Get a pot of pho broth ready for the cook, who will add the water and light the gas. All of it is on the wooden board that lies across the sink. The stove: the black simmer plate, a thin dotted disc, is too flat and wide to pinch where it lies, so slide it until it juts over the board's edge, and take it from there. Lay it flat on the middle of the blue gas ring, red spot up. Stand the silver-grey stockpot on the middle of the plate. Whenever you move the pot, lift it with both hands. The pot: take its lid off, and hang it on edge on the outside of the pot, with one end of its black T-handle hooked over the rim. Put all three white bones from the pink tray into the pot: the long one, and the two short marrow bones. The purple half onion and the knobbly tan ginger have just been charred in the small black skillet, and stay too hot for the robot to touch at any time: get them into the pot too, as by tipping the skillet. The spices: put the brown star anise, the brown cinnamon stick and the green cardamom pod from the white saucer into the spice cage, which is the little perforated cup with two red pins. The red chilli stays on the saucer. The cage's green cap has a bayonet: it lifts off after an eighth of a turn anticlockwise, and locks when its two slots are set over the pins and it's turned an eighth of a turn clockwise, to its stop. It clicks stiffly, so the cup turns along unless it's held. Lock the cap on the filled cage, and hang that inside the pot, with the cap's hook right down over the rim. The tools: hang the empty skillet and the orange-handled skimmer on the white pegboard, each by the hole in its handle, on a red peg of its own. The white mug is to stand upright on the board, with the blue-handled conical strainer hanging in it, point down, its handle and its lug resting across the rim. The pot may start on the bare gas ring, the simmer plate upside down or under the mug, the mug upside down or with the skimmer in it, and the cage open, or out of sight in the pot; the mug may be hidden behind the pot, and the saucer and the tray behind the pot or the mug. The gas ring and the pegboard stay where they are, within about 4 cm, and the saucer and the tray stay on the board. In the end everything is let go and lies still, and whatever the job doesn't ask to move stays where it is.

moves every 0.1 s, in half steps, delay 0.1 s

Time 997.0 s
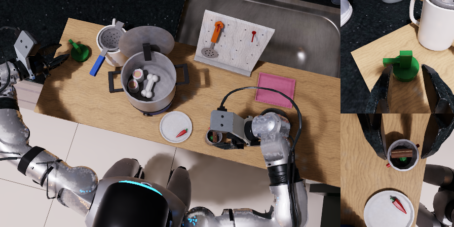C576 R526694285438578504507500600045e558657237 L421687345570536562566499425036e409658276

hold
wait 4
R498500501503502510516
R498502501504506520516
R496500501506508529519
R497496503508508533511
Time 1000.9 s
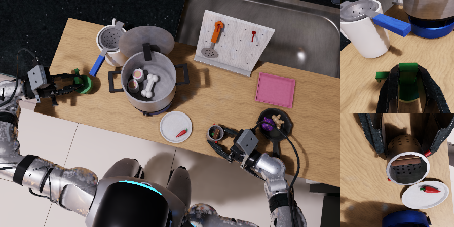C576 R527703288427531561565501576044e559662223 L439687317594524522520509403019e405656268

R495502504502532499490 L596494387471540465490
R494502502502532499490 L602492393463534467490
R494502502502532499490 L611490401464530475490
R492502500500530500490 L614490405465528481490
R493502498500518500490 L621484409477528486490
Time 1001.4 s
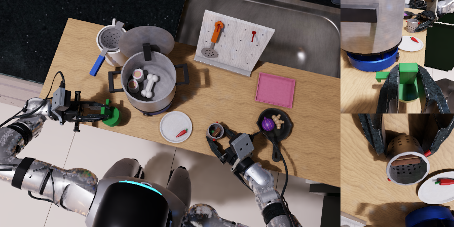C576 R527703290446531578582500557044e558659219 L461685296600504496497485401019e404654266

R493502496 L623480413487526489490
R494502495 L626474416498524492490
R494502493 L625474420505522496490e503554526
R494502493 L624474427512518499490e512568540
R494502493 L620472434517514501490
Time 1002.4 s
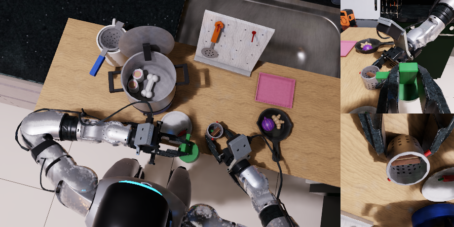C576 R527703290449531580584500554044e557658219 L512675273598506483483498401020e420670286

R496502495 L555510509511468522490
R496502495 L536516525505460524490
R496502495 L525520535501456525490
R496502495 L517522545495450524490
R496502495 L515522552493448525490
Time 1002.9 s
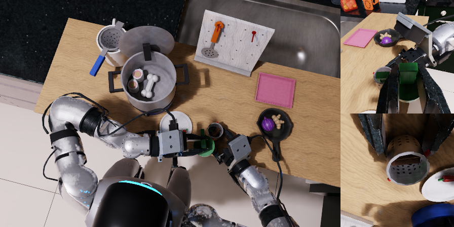C576 R527703290449531580584500554044e557658219 L520677278597521510510502400020e436668294

R496502495 L519524557490446522490
R497502497 L524524560490444517490
R495502497 L536516546494456508490e574518497
R498502499 L543510533499470502490e567522493
R497502497 L530500518501486498490
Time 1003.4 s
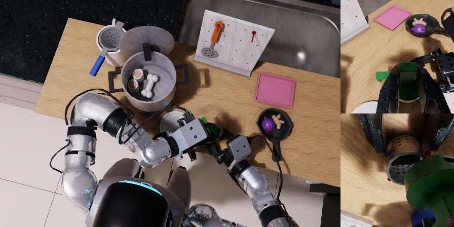C576 R526703289449531580584500554044e557658218 L526683288582537543546500411020e451668296

L514490513505492494490
L505488503503498495490
L505488496
L507488494
L507488494
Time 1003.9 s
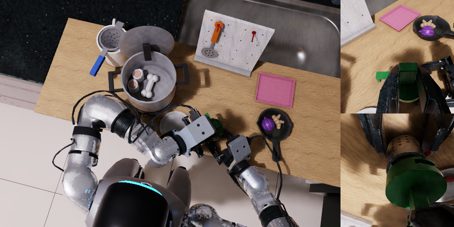C576 R526703289449531580584500554044e557658218 L527683291580537547550501414020e454669295

L506488492
L506488492503504495490
L506488492503504495490
L507488494503504495490
L507488494
L507488494
L505488496
L507488494
L507488494
L505488494
L507488494
L507488494
L507488494
L507488494
L507488494
L507488494
L507488494
L507488494
L505490494
L503492497
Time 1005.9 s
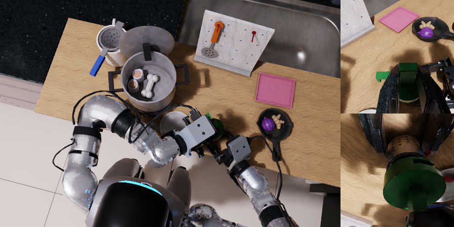C576 R526703289449531580584499554044e557658218 L527683291581536547550501413020e454669295

L501496498
L501496498
L501496498
L505500494499504498490
L508502491499508498490
L507502494499506498490
L503504497
L499504498
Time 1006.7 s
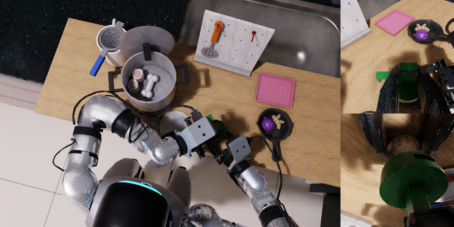C576 R526703289449531580584499554044e557658218 L528682290583534544547500412020e454669295

L499504498
hold
hold
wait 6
L500506500498502499490
L502514499
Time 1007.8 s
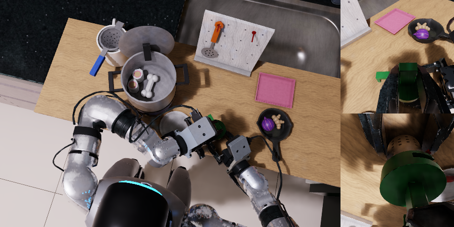C576 R526703289449531580584499554044e557658218 L528683290583535544547499412020e454670295

L501518502
L501516502
L500516500
L500516500
L500510500
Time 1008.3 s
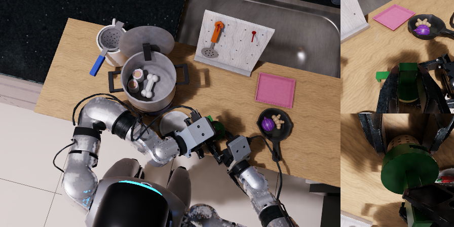C576 R526703289449531580584499554044e557658218 L528687290583535543546499411020e453673294

L500504500e499512496
Le499510498
hold
hold
hold
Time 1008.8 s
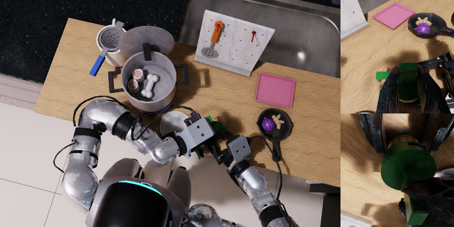C576 R526703289449531580584499554044e557658218 L528687290583535543546499411020e453675294

L500502500
L500506500
L500506500
L500504500
R498500501500490500490 L501504498501514502490
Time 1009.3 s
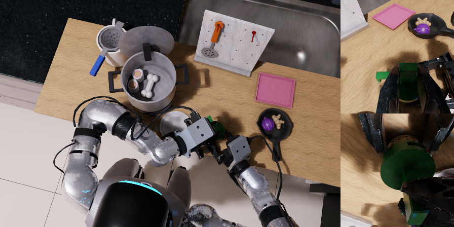C576 R526703289449531580584499554044e557658219 L528688290584534543546498411020e452675294

R498500501500482500490 L501504498501528502490
R498500501500472500490 L501504496501542502490
R498500499498468501490 L502504493501550502490
R499500498498464501490 L502504493501552502490
R499500498498464501490 L501504489501554502490
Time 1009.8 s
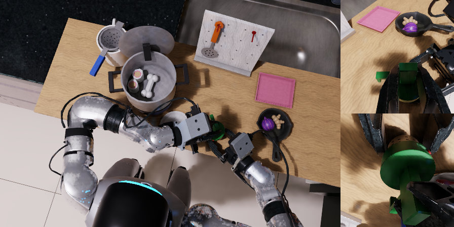C576 R526703289435531570573499568044e558660221 L529687290593533518519498402020e445672295

R498500499498466501490 L500506492501548502490
R497500497498470501490 L500506492499544502490
R497500497501480502490 L501506496499528502490
R497498497501490502490 L500506494499514502490
R497498497 L499506496499506504490
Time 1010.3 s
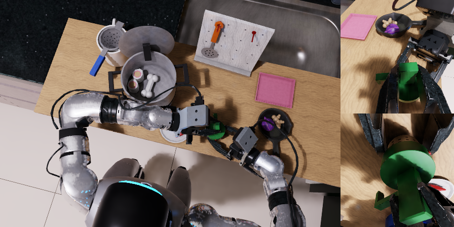C576 R526703290425530558561499579044e559663225 L530688290594533494495498400020e441669295

R495498497 L499506496
R497498497 L499504496
R497498497 L498500494
R495498497 L498502494
R495498497 L499502496e500506500
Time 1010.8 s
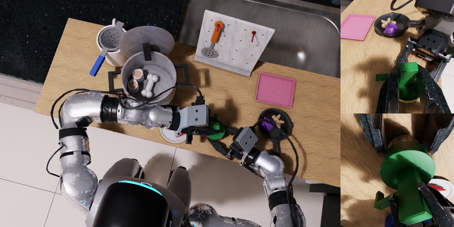C576 R526703290424530558561499579044e559663225 L530688290594534493493499400020e442669295

R497498497
R497498497 L497502497
R497498497 L497502497
R497498497 L499502496
R497498497 L497502497
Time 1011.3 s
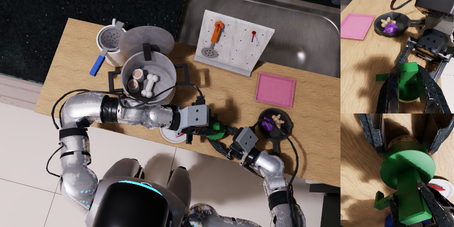C576 R526703290424530558561499580044e559663225 L530688290594534493493498400020e442670295

R497498497 L497502497
R497498497 L499502496
R497498497 L499502496
R497498497 L497502497
R497498497 L497502497
R497498497 L499502496
R497498497 L499502496
R497498497
R497498497 L497502497
R497498497 L497502497
R497498497 L499502496
R497498497
R497498497 L497502497
R497498497 L497502497
hold
L499502496
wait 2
L499502496498500501518
L497502497498500501518
L498500499500500500515
hold
L499502504
L499502504
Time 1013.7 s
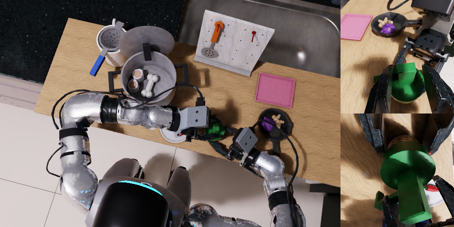C576 R526703289423530557559500580044e559663225 L530688288594534491492498400037e441670295

L499502504
L500500506500484500500
L500500506500470500500
L477490500499472502500
L455480494499484502500
L436472481495496491500
L435464456491508476500
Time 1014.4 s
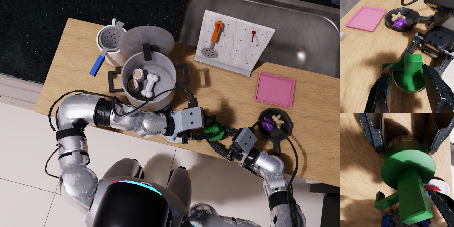C576 R525703289423530556559500581044e559663224 L524687290593536507508499400037e437670294

R501500504500516500490 L431464435486522460500
R501500504500532500490 L432460422486532450500
R504500505500546500490 L430464424485536448500
R504500505501550498490 L430462431487538448500
R504500505501552498490 L420468454492532457500
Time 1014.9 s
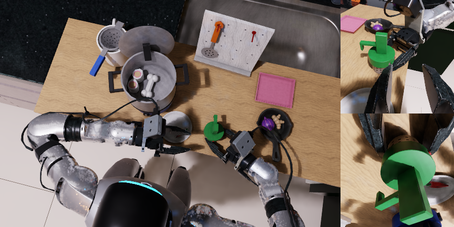C576 R525703289437530571575501566044e558660221 L507683277599506486488482402037e416675281

R503500503499552498490 L409474472495526462500
R505500503500548500490 L395486505501512475500
R504500501500542500490 L387488528505504482500
R504502501502526499490 L387492547512494490500
R506502498501514498490 L389490563512488492500
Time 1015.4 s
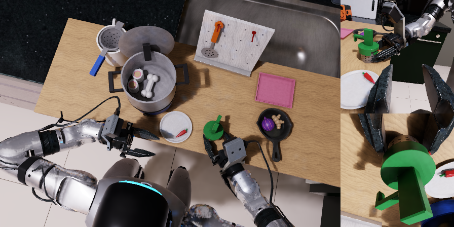C576 R526703289461531587591500541044e557658218 L486683277597492477476483404037e404669268

R506502498499504498528 L392496573516484499500
R504502499500502500528 L394500581518480503500
R504500499500502500524 L401502581517476508500
R503496503502502499505 L406506579515476508500
R506484498503490503500 L423506566513480509500e496506493
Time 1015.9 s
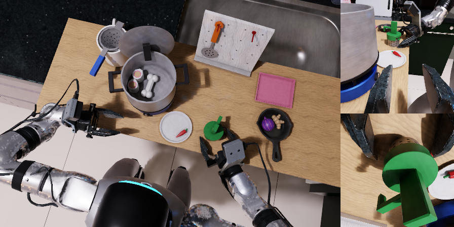C576 R526704289464532588593499538070e557657217 L464683292599497487487494401037e403659264

R508470493506476505500 L435506556510482507500
R516456491508468506500 L462500534507488504500
R515448494510464507500 L483494520504494501500
R515446496510460507500 L494496508
R516446497513456509500 L495498506
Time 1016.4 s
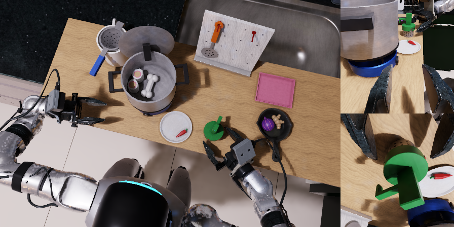C576 R527698286444528578582502558070e556655216 L454684299600501494494499400037e402660263

R517446501512454507482 L495498506
R513444502511454509482 L497498505
R514448506510460507477 L497498505
R512452507510464507486 L497498505
R510466507509480504493 L497498505
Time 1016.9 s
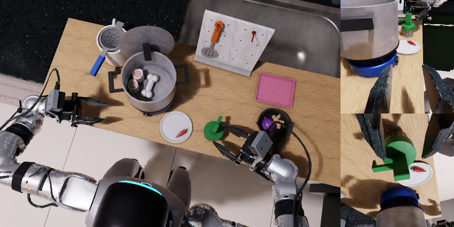C576 R528688285416519551552503585040e558658220 L454684299600501494494499400037e402661263

R509476508507492502500 L497498505e496506493
R507484508506500500500 L497500503e496506493
R505484509506502500500
R505486509506502500500 L499498504
R503486510506502500500
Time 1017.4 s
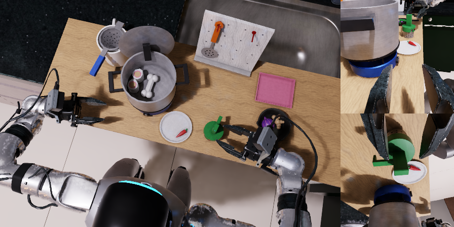C576 R529687285414519547549503587040e558660222 L454684300600500494494499400037e402661263

R505486509508504500500
R503486510508504500500
R502486508508502500500
R504486507506502500500
R504488507506502500500
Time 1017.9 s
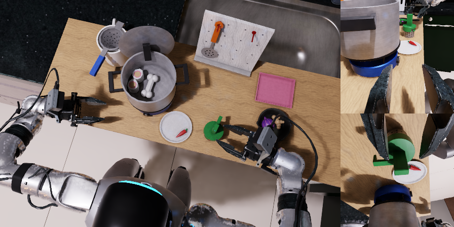C576 R529686285414519548549503587040e558659222 L454684300600500495495499400037e402661263

R502486508506504500500
R502486508506502500500
R502488508506502500500
R505488509506502500500
R503488510506502500500
R503488510506502500500
R502486508506502500500
R504486507508504500500
R505486509508504500500
R505486509508502500500
R504488507506502500500
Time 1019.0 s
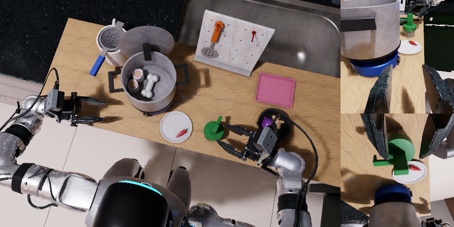C576 R529686285414519548549503587040e558660223 L454684300600501495495499400037e402661263

R502488508506502500500
R502488508506502500500
R502488508506502500500
R492486517509498502500
R481486526509492502500
R475488528509494502500
R476494526508498498500
R486494517506502498500
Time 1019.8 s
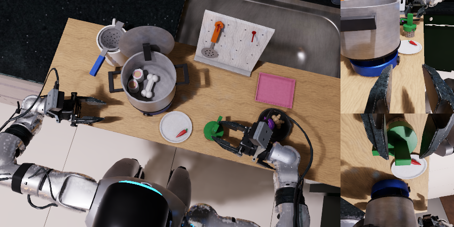C576 R525686288412516544545503589040e559661225 L454684300600501495495499400037e402661263

R491492513506500498500
R500488508508502498460
R502488508508502498460
R502488508508502500475
R502488508508502500481
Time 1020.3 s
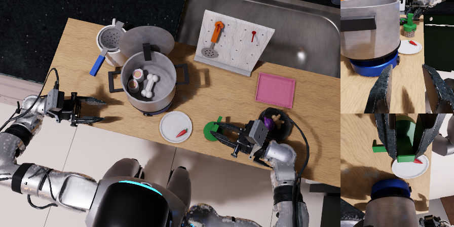C576 R524687289412517544545502589020e559662226 L454684300600501495495499400037e402661263

R502488508508502498481
R502490506506502498481
R502490508506502498490
R502488508506502498490
R502488508506502498490
R502488508506500498490
R502488508506502500490
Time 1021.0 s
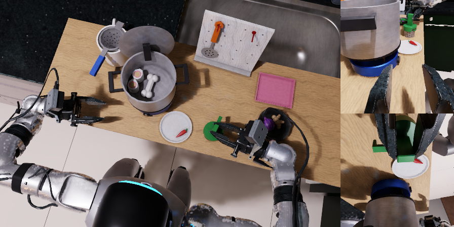C576 R524687289412517544545502589020e559662226 L454684300600501495495499400037e402661263

R502488508508502500490
R502488508508502500490
R502488506508502500490
R502490506506502498490
R502490506506502498490
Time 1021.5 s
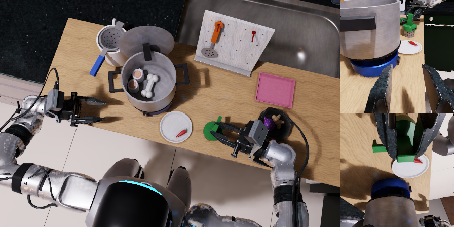C576 R524687289412516544545502589020e559662226 L454684300600501495495499400037e402661263

R504490507506502498490
R504490507506502498490
R504488507506502498490
R502488508506502500490
R502488508506502500490
R502488508506502500490
R502488508506502498490
R502488508506502500490
R502488508506502500490
R502488508508502500490
R502488508508502500490
R502488508508502500490
R502490508506502498490
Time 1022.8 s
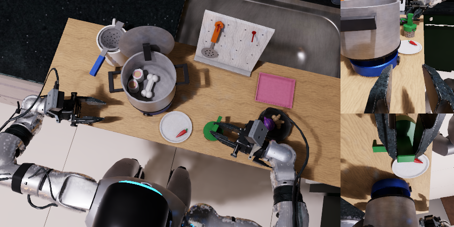C576 R524687289412517544545502589020e559662226 L454684300600501495495499400037e402661263

R502490508
R502490506
R502488506506500500490
R502488508506500500490
R503462510506502500490
R501434510506502500490
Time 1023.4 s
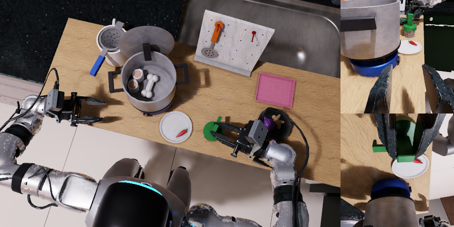C576 R524687289412517544545502589020e559661226 L454684300600501495495499400037e402661263

R486398525508508506490
R473378537510514512490
R459368545510520512490
R453366547509524510490
R445370549510526505490
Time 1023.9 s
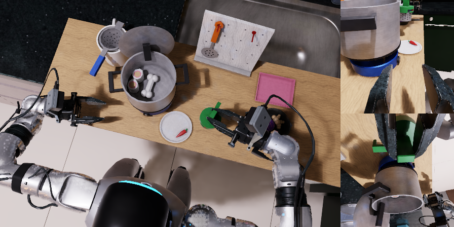C576 R518663296416512553554500584020e558657227 L454684300600501495495499400037e402661263

R439378547509526504490
R433400550509524502490
R432418553509524502490
R427444558509522504490e488498587
R430454562512524505490e481504591
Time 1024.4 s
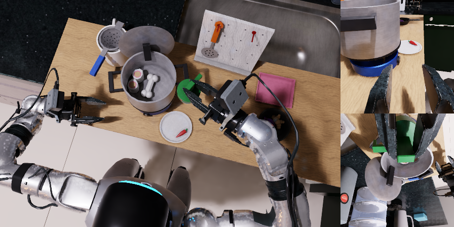C576 R504647306425511565565497576020e557654237 L454684300600501495495499400037e402661263

R436470558512526507490
R445474555517532508490
R463492546513536511490
R473506537510538514490
R489518528506542513490e479536543
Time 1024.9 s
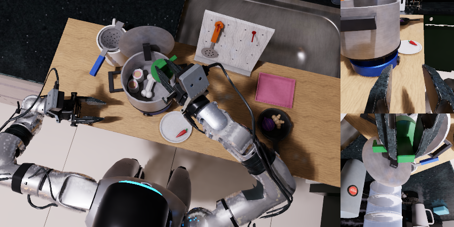C576 R490648318439507579579496561020e552656254 L454684300600501495495499400037e402661263

R493524519506542513490e475542545
R503518512507544508490
R510512507506546507490
R510516505501540504490
R511520503499536502490
